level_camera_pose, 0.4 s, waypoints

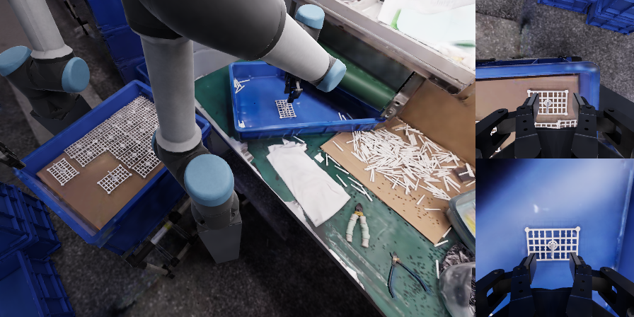R 200 639 648, 0 100 0, 14 0 -99, 42. L -649 598 336, -6 100 -3, -80 -3 60, 42. Camera 729, 1 87 50, 100 -1 0
R550660412500600500514500401042 L338650334494600497420497560042

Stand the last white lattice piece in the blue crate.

R550666412500600500514500401035
